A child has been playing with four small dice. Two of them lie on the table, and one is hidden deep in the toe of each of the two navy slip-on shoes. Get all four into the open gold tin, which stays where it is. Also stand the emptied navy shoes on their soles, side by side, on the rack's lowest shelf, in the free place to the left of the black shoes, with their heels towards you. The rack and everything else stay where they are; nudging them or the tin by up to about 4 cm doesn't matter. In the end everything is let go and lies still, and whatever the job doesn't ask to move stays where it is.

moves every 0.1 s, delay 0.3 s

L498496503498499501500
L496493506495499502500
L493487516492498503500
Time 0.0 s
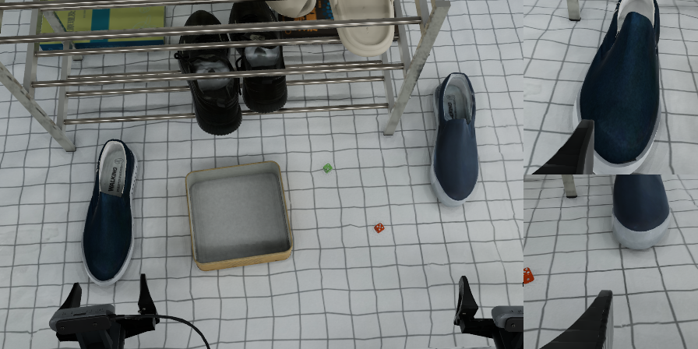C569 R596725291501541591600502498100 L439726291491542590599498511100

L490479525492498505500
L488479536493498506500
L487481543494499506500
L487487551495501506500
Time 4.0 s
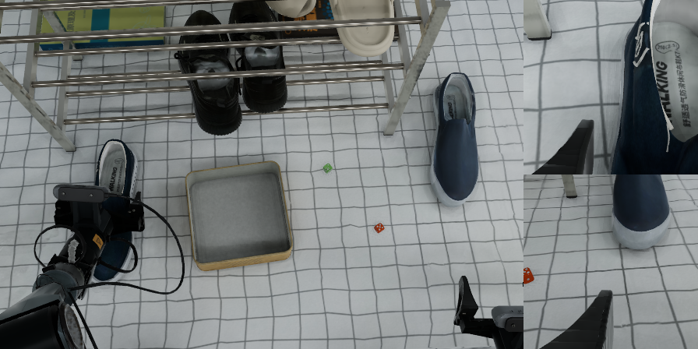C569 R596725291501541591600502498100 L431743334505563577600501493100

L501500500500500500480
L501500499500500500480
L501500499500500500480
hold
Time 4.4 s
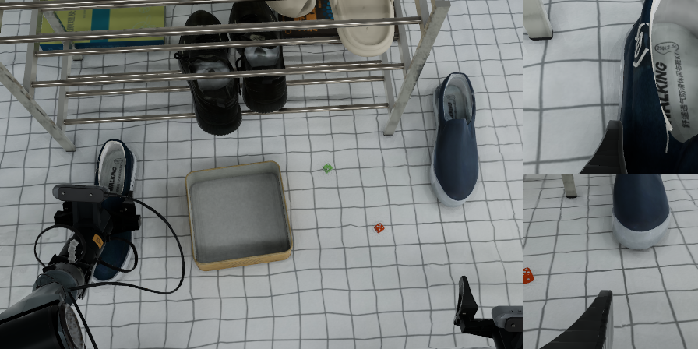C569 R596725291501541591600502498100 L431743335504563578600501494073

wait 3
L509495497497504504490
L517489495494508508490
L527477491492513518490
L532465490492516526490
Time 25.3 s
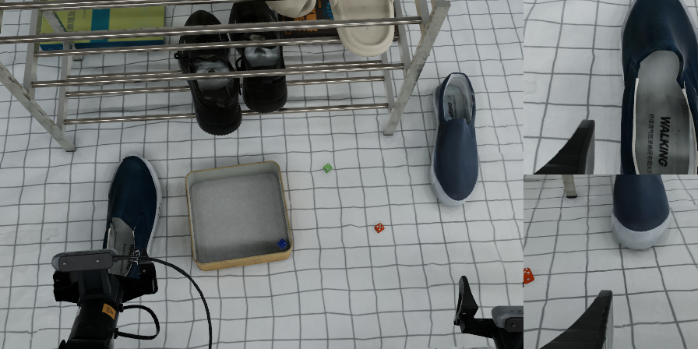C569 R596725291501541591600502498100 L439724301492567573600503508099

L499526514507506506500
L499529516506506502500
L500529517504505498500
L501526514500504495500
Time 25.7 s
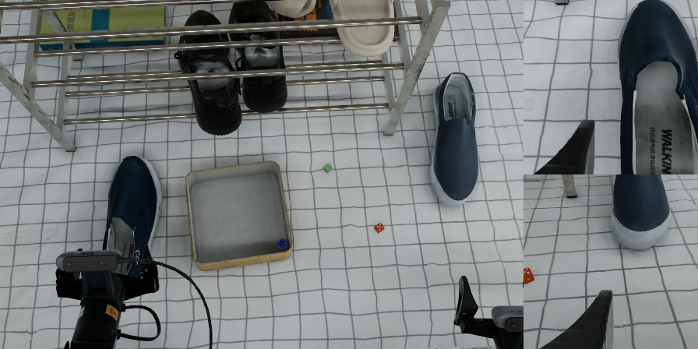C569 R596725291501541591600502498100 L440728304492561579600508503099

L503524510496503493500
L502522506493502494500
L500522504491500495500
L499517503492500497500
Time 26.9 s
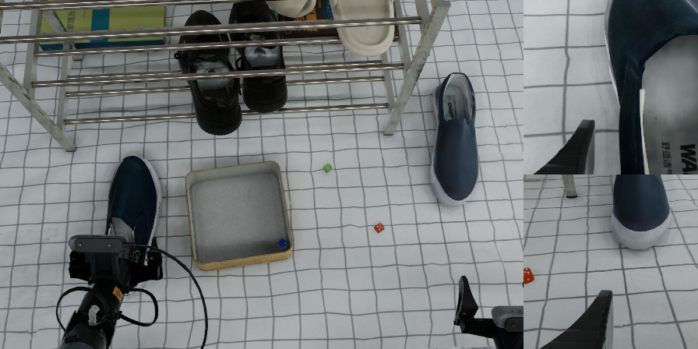C569 R596725291501541591600502498100 L440742312501567574600501498099

L499502499499500500460
L500501499499500500467
L500501499499500500483
L500501499499500500483
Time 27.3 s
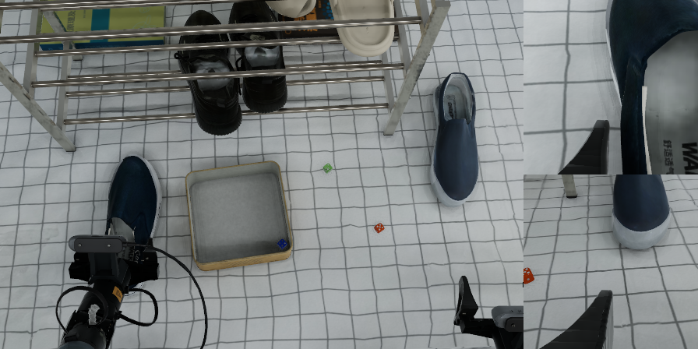C569 R596725291501541591600502498100 L439743311501568574600501498069

L500501499499500500483
hold
hold
hold
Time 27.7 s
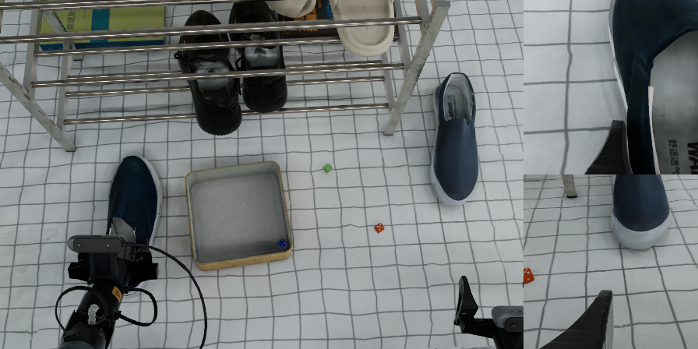C569 R596725291501541591600502498100 L439743311501568574600501498070

hold
L504493503500499499490
L508485507
L515469514500498498490
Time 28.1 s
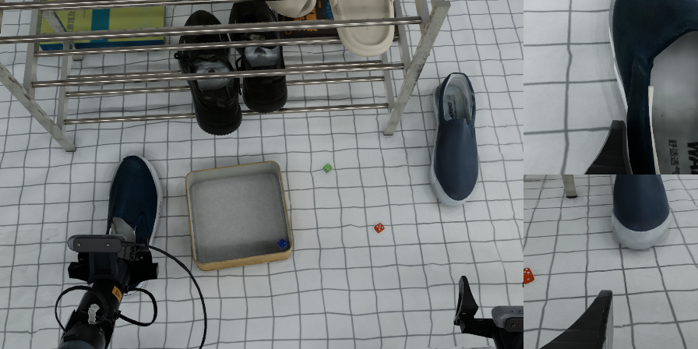C569 R596725291501541591600502498100 L439743312501568574600501498070

L520453521502496497490
L525442527503495497490
L530438530504494498490
L528447525505495498490
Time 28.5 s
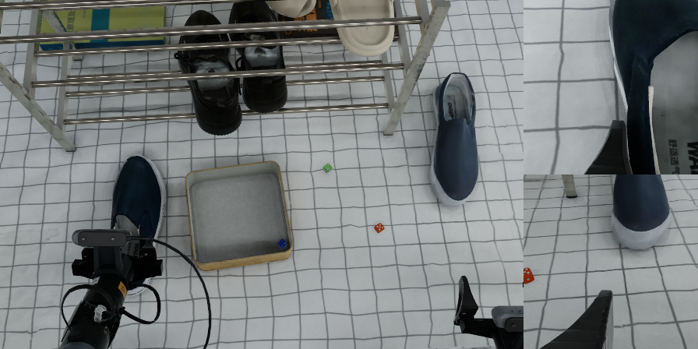C569 R596725291501541591600502498100 L443738313499572569600501500070

L522457521505496500490
L514472513504499500490
L508483508503500500490
L505489506503501500490
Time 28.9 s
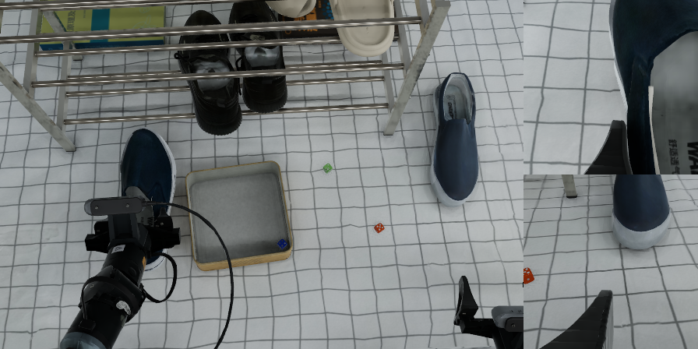C569 R596725291501541591600502498100 L451723320495571570600499508070

L505491506503502500490
L505490506504502500490
L505489507504503499490
L504490506504502499490
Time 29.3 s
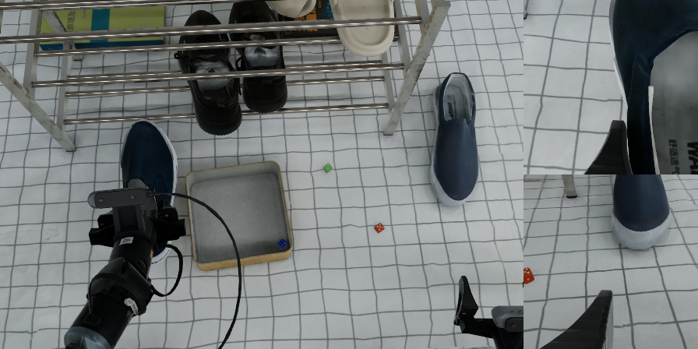C569 R596725291501541591600502498100 L451722321493572569600500510070

L503493504503502499490
L503495502
L502497501
L501498501
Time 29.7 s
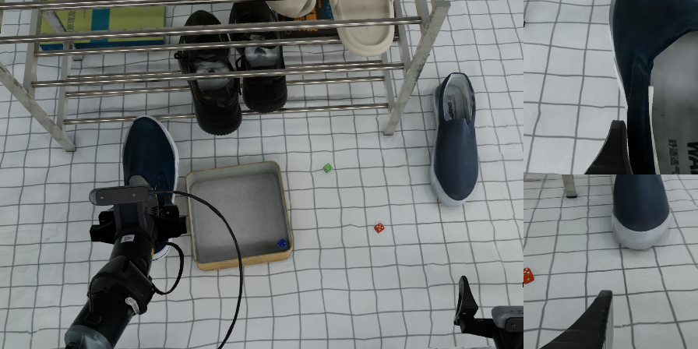C569 R596725291501541591600502498100 L452720322494571571600500508070

L500498500
hold
hold
hold
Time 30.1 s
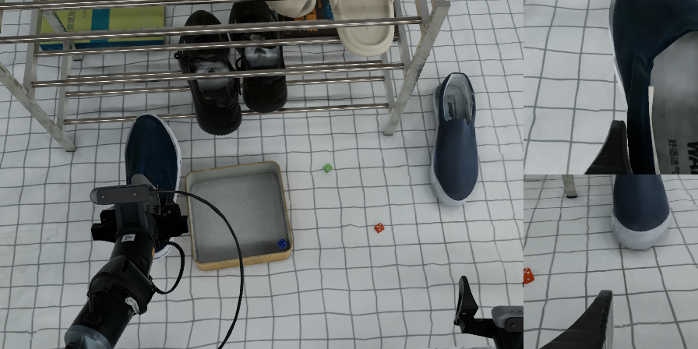C569 R596725291501541591600502498100 L453720323495570571600499507070

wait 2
L499500509499499500490
L498500519
L496501536498499500490
L496503548
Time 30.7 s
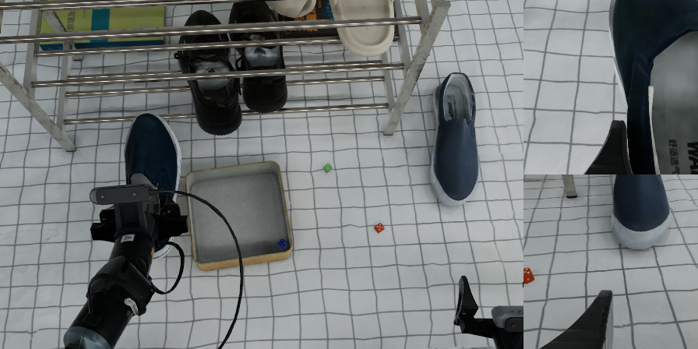C569 R596725291501541591600502498100 L453719323495569572600500507070

L495503555
L496503557
L496502557501501500490
L496503556503502499490
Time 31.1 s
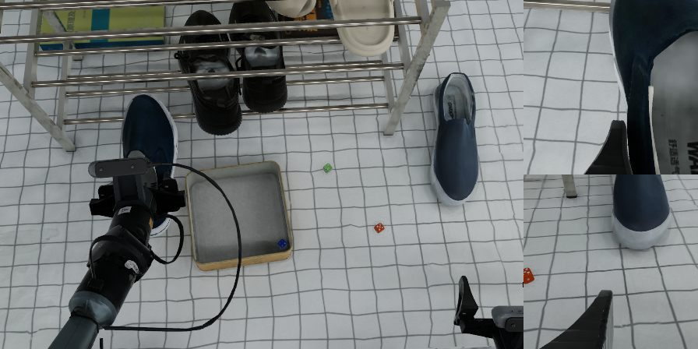C569 R596725291501541591600502498100 L451719337494570571600500509070

L496503551503501499490
L497503547
L498503542
L498503540501500500490
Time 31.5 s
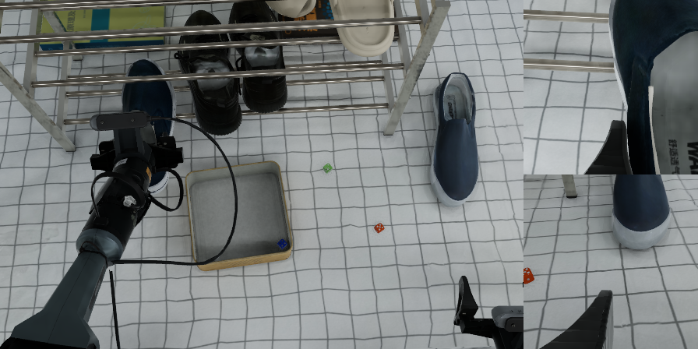C569 R596725291501541591600502498100 L449719355494569572600501507070

L499505535
L498506531
L498509520
L498512512
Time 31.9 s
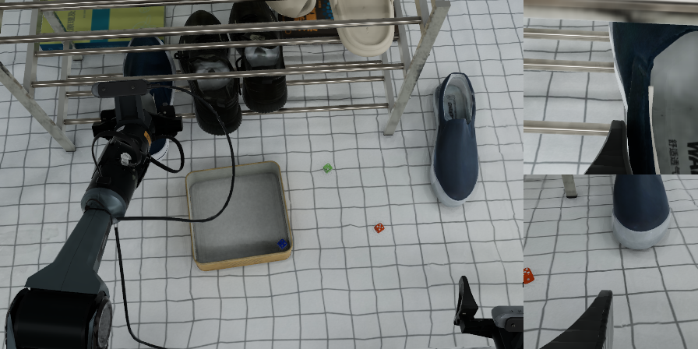C569 R596725291501541591600502498100 L448720369494568573600501507070

L500512505
L500510504500500498490
L501504503
L501504502
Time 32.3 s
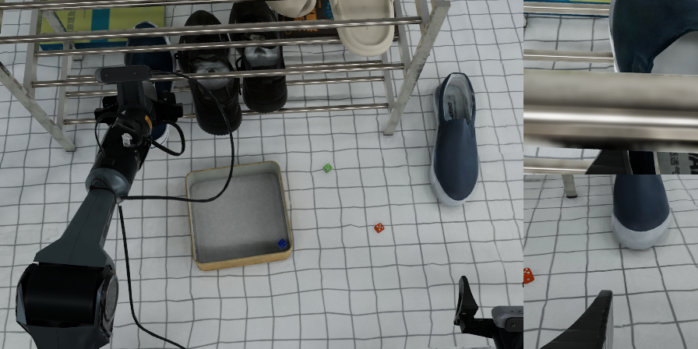C569 R596725291501541591600502498100 L447724374494570572600502507070

L502503501
L502503501
L502503501
L502503501
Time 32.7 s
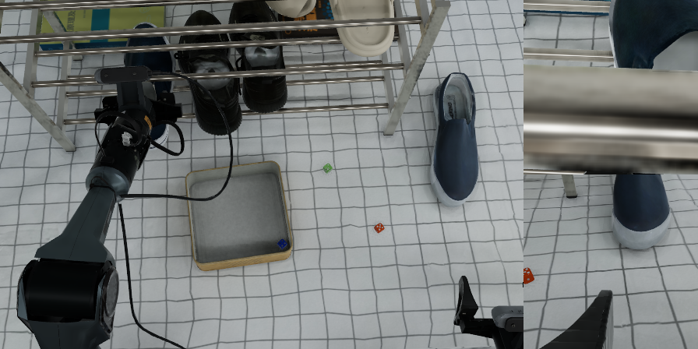C569 R596725291501541591600502498100 L447724374494569572600501507070

L502502501
L501502500
L501502499
L501502499
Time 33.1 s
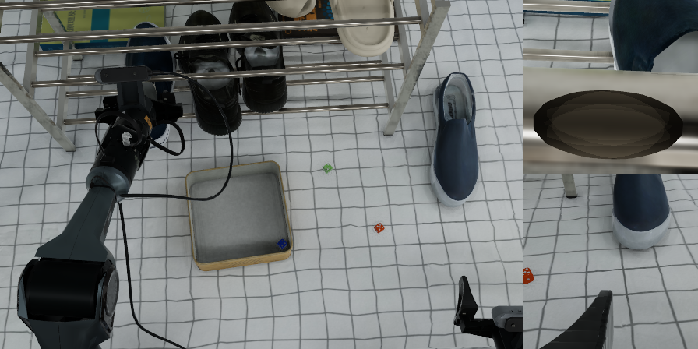C569 R596725291501541591600502498100 L448724375495569573600500507070

hold
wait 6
L499501499500500500514
L499501499500500500514
L500501499499500500511
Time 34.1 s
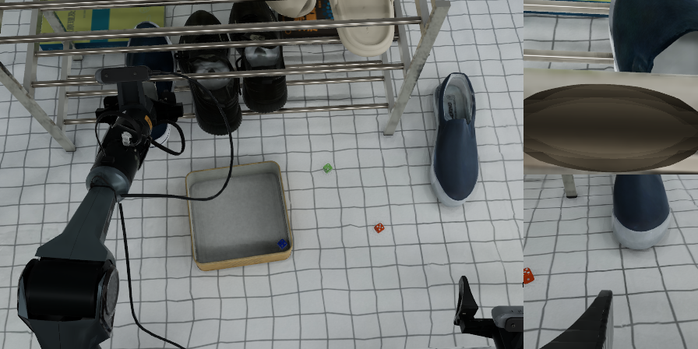C569 R596725291501541591600502498100 L448724375495568573600500507070

L499504497
L498504497
L498504497
L498503498
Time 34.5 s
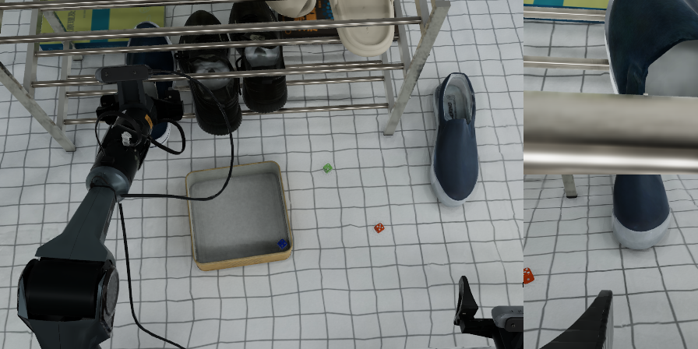C569 R596725291501541591600502498100 L448724376496567574600499506082

R499497503498500500500 L499499496
R499494506496500500500 L499494495
R497487514494499501500 L500485489
R497479522493499501500 L501478483500501499500
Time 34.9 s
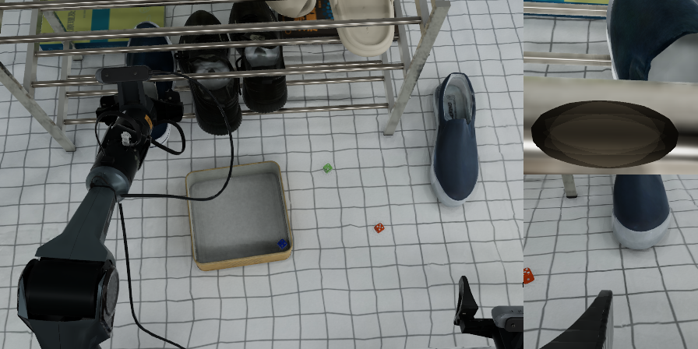C569 R596725291501542591600502498100 L448724375496568573600500506082

R497476532493499501500 L502473469
R496478538493499501500 L503470458
R497481546494499501500 L500469448499499500500
R497484552494499500500 L496470443500499501500
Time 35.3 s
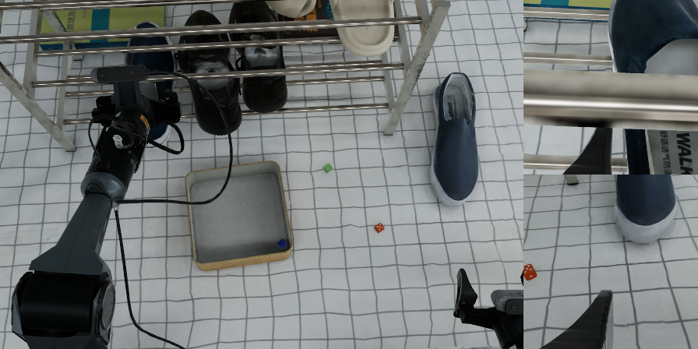C569 R595723297500552585600503498100 L448717370497568573600499505082

R498487560496500500500 L490476436501499503506
R499490565497500500500 L485481431502499504506
R499493570 L481490426502499505508
R499495573500501500500 L480497424502499505506
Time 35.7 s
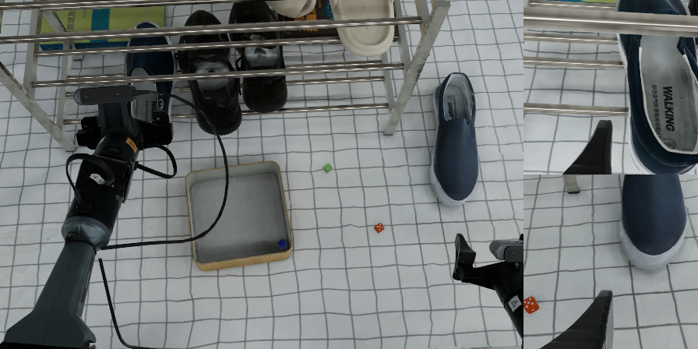C569 R594719312499561579600504498100 L446705352495567574600499507085

R499498574 L481507424502499505507
R499499574 L484515425502499505505
R499499562503501500500 L489518439501499504505
R499499550504501500500 L492518453501499504500
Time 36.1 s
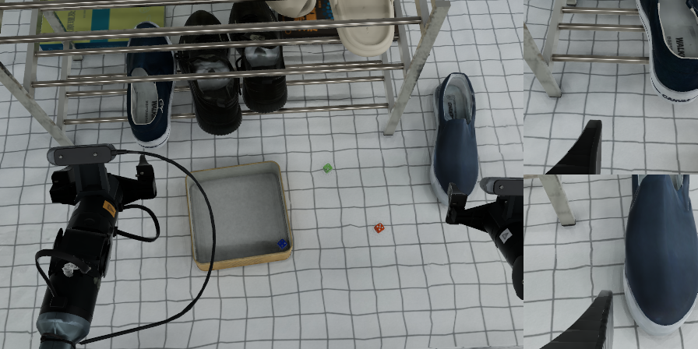C569 R594720335499565576600504498100 L440701326491563577600504508095

R500498529503500500500 L496512474
R500496515 L498507488
R500495507 L499503497
R500495505 L499503500
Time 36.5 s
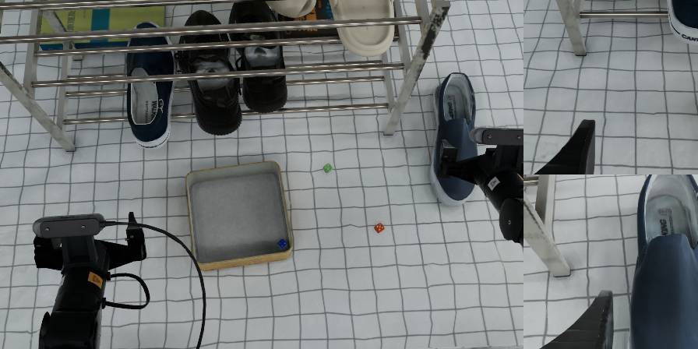C569 R594722351500564577600504497100 L437706308488560579599508509099

R500496504 L499503500
R500496504 L499503500
R500496504 L499502500
R501497503
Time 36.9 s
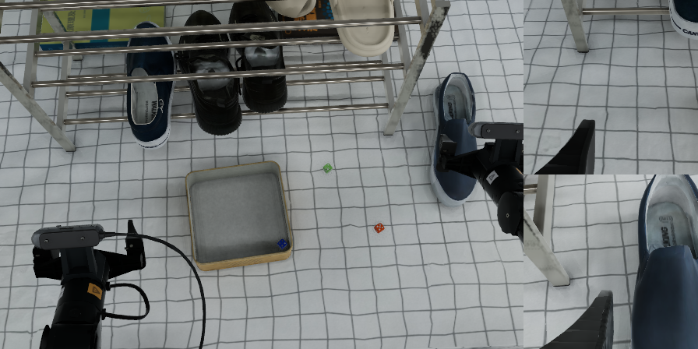C569 R594721352500564577600504497100 L437706308488560579599508509099

R500498501
R500500500
hold
hold
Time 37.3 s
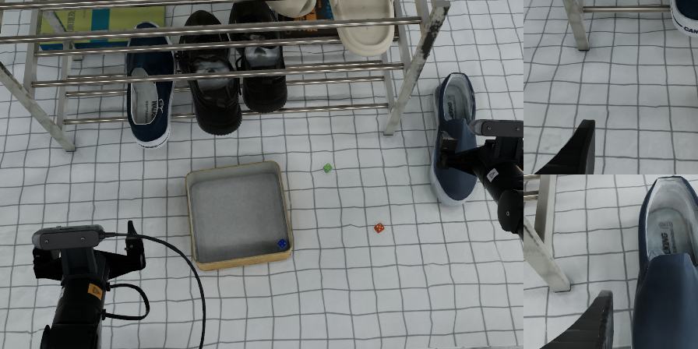C569 R594720353500563578600504497100 L437706307488560579599508509099

hold
hold
R501506504
R502512509501501500500
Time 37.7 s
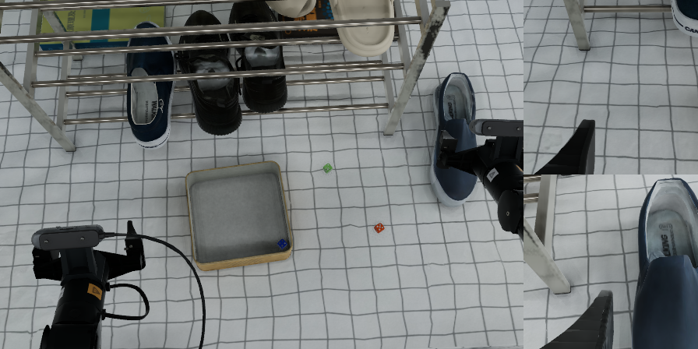C569 R594720353500563578600504497100 L437706307488560579599508509099

R503522518502502500500
R504528525503503499500
R505530528503504498500
R505528528503504497500
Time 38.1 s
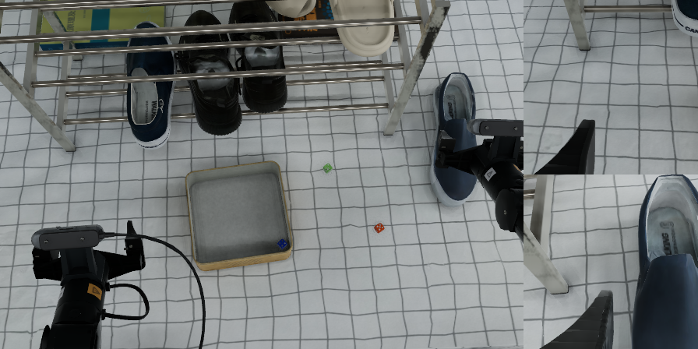C569 R594724356500562578600504497100 L437706307487560579599508509099

R505523522502504498500
R503519516500502499500
R502516512499501499500
R501515511498501500500
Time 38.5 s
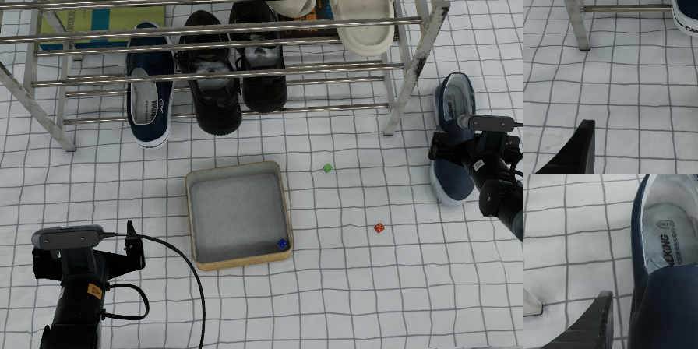C569 R596735364505561579600502492100 L437706307487560579599508509099

R501511509
R501509507
R501504504
R501501502
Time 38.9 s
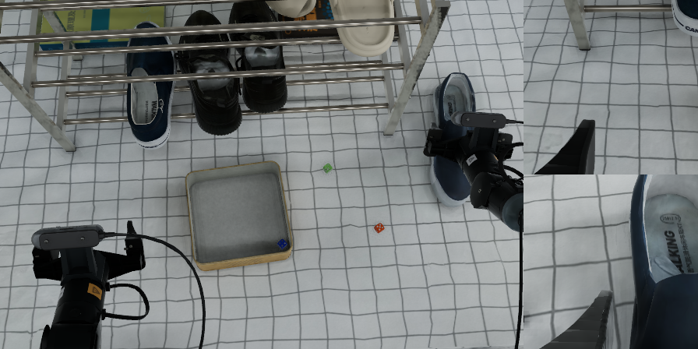C569 R597741367506563578600501492100 L437706307487560579599508509099

hold
R500498501
hold
hold
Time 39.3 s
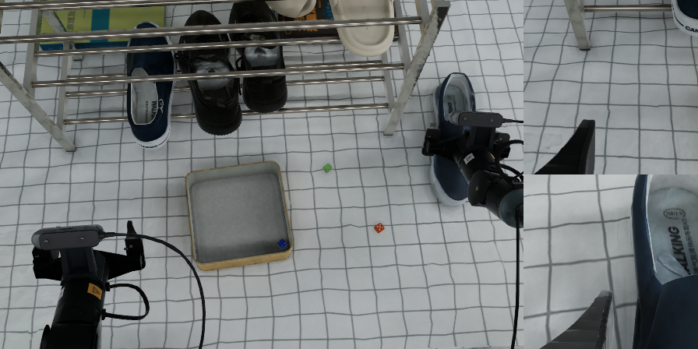C569 R597743368506563577600501492100 L437706307487560579599508509099

R500499501500500500460
R500499501500500500460
R500499501499500500467
R500500500499500500477
R500500500499500500477
R500500500500500500477
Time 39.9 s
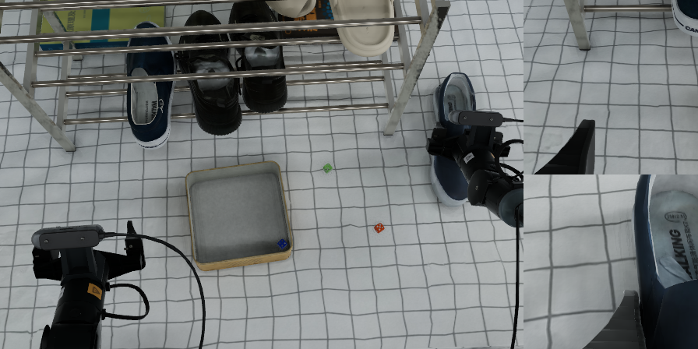C569 R597742368506563578600501492076 L437706307487560579599508509099

hold
hold
hold
hold
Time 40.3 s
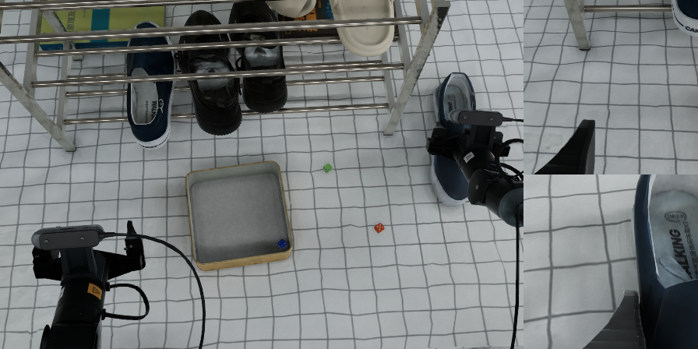C569 R597742368506563577600501492076 L437706307487560579599508509099

R494497489498496499490
R487494479496492499490
R479489458493486496490
R474484444492482494490
R469479437493479491490
R469476437495479489490
R464475441497478489490
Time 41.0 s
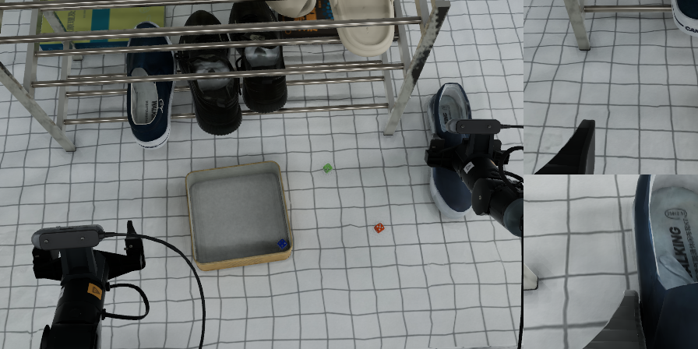C569 R592741357499569572600498503076 L437706307487560579599508509099

R459474445498477489490
R453476452500475489490
R450478456500473487490
R455478467504476485490
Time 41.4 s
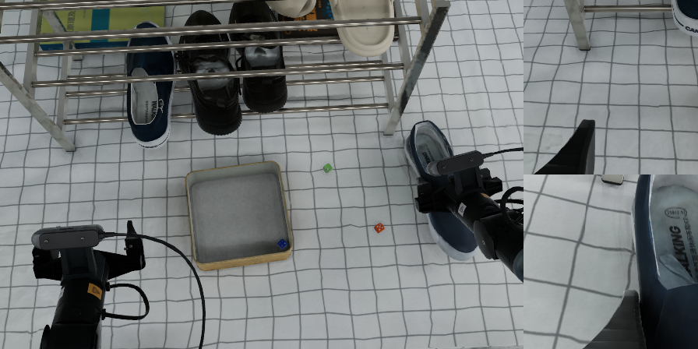C569 R579735336490576564595489528076 L437706307487560579599508509099

R461478477507481483490
R464473491513485482490
R464467501519486481490
R456464505524485479490
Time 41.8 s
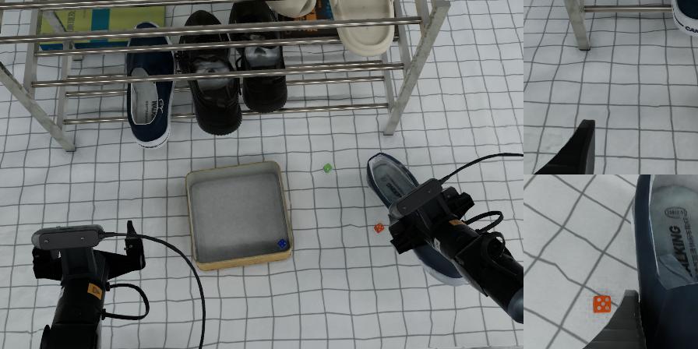C569 R563730323485579560580474555076 L437706307487560579599508509099

R448465505527484477490
R444471502529484475490
R443474500531485474490
R455479501528489478490
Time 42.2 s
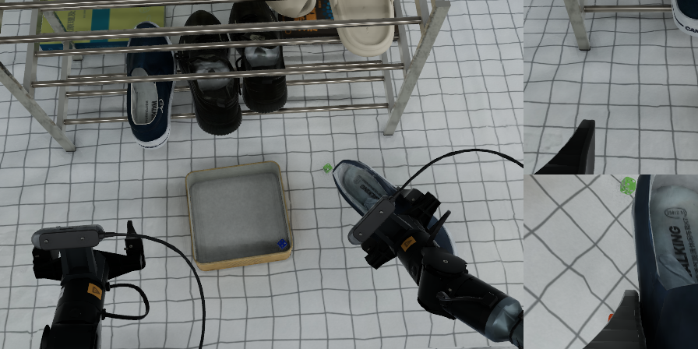C569 R547722322490569572558445561076 L437706307487560579599508509099

R466480501524492483490
R482482503516496491490
R495484505511500496490
R501485506508501499490
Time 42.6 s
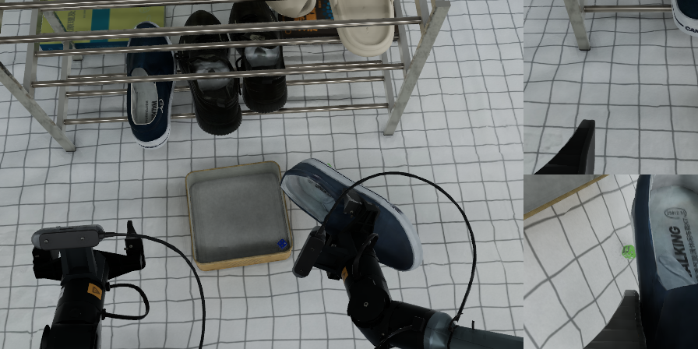C569 R529719319490551585529419552075 L437706307487560579599508509099

R502486506507502500490
R502487506506502500490
R503487506506502500490
R502489505505501500490
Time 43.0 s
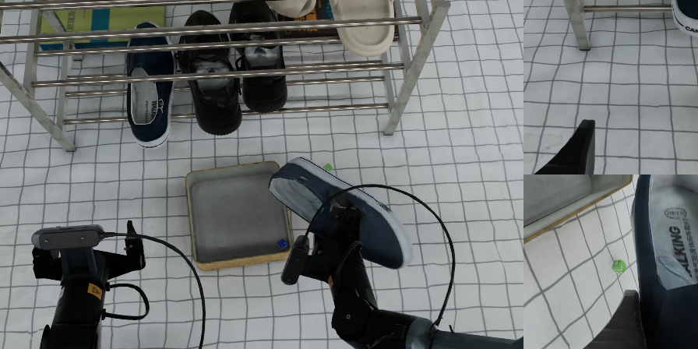C569 R527718319491548587525416549075 L437706307487560579599508509099

R501492503
R500495501
R500497500
hold
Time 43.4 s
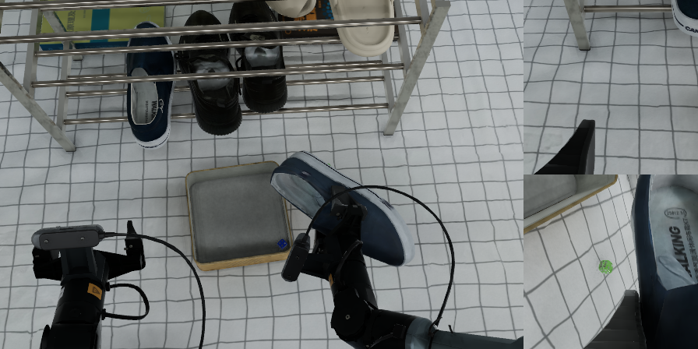C569 R528716321492544590525414544075 L437706307487560579599508509099

hold
R494500499503498496490
R489500498506497492490
R478503496511493485490
R471506495514491479490
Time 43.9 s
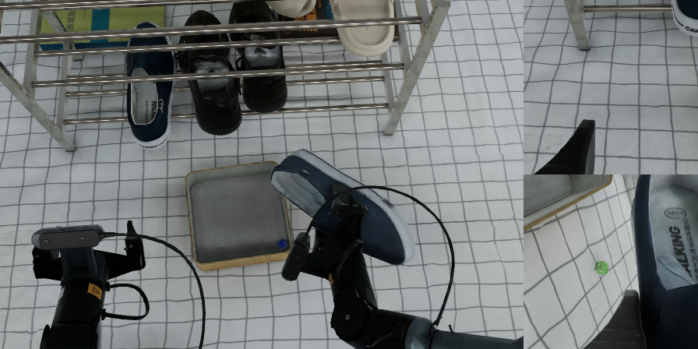C569 R527715321492543590525413543075 L437706307487560579599508509099

R469509494514489474490
R470510495514489471490
R475511496511490469490
R479512498510491468490
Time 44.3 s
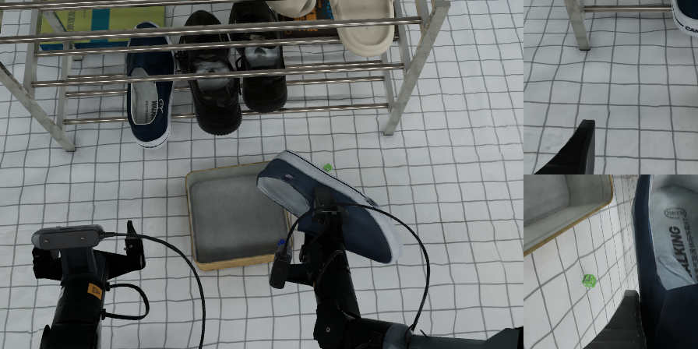C569 R519716319491532594505406533075 L437706307487560579599508509099

R483511499508491468490
R485509501507492467490
R486506502506492467490
R487504502506492467490
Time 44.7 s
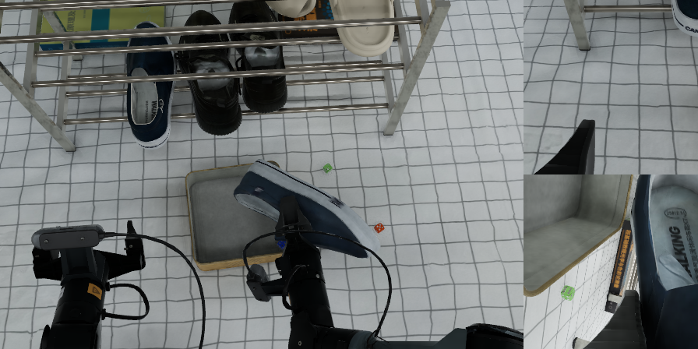C569 R510721318488526596470407521075 L437706307487560579599508509099

R487502502506492467490
R487500502507492467490
R485497501507491466490
R484495500508491467490
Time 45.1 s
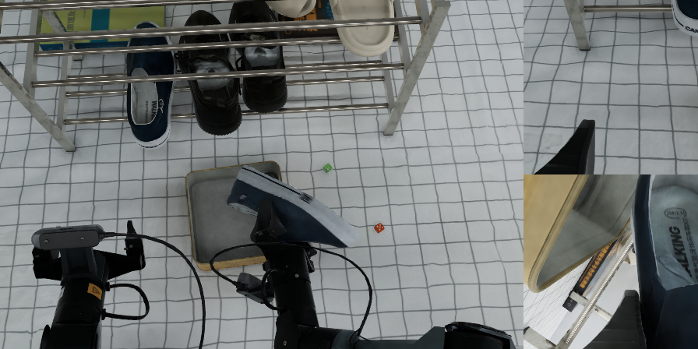C569 R505722319487525596438422511075 L437706307487560579599508509099

R483494499508491467490
R482494499508491467490
R481495498508491467490
R481496498508491467490
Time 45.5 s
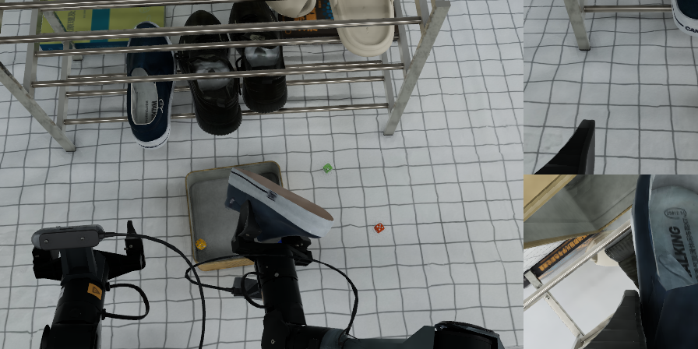C569 R499721319484523596415447498075 L437706307487560579599508509099

R484499497507493472490
R487500497506494477490
R493502498503497486490
R498502499502499492490
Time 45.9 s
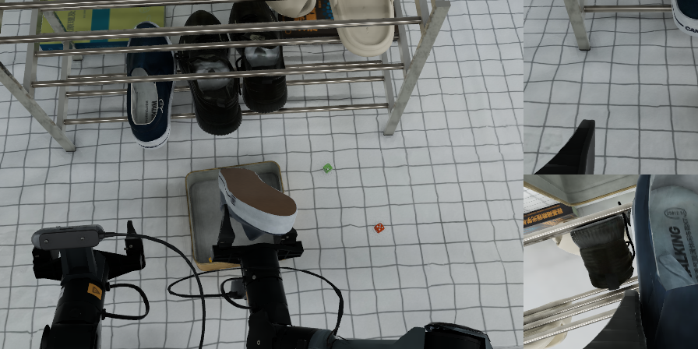C569 R493719319481521596403479485075 L437706307487560579599508509099

R500502500501500496490
R501503500
R501503500
R502502500
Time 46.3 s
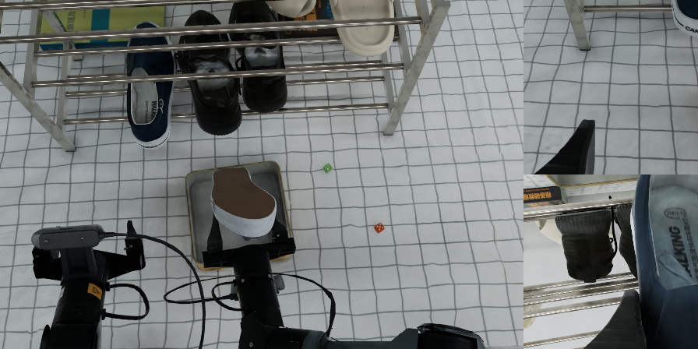C569 R491719318480520596402490481075 L437706307487560579599508509099

R501502500
hold
hold
hold
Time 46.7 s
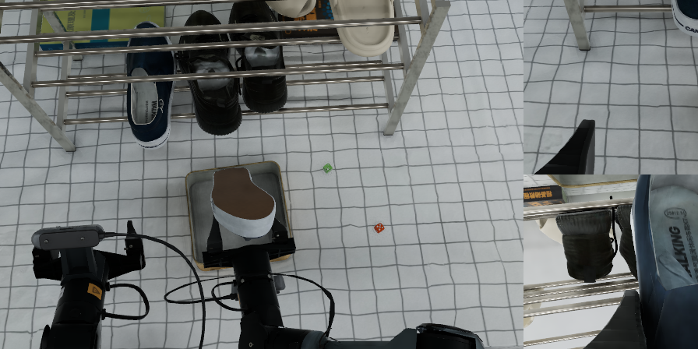C569 R491719318480520596402491481075 L437706307487560579599508509099

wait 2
R504500500494500505490
R508499499488500510490
R515499498477500520490
R520499499469501528490
R524501501465503532490
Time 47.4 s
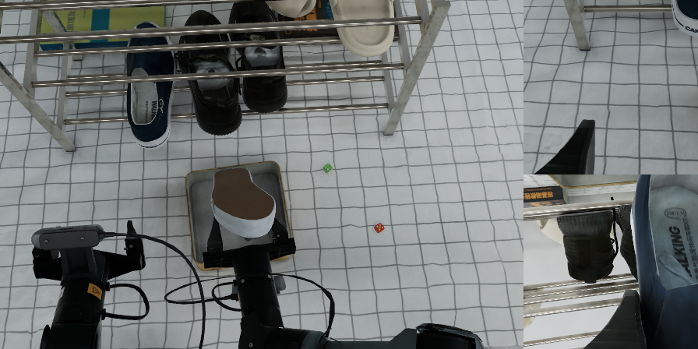C569 R491719317479523595402489482075 L437706307487560579599508509099

R525503501463503534490
R524505498463503535490
R523506496463503536490
R521505493464503537490
